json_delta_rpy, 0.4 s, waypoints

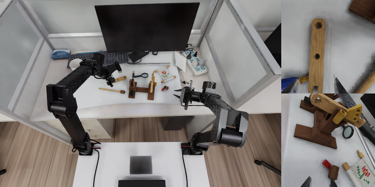R 293 -206 80, 40 85 -34, 82 -18 54, 22. L 415 178 61, 32 -34 -89, -88 -46 -13, 43. Camera -140 -10 833, 50 1 -87, 0 -100 -1

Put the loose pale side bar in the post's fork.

{"right": {"position": {"x": -0.1, "y": 0.0, "z": -0.1}, "grip": 0.27}, "left": {"position": {"x": 9.0, "y": -0.9, "z": 0.9}, "rotation": {"roll": 0.0, "pitch": 1.5, "yaw": -4.4}, "grip": 0.50}}
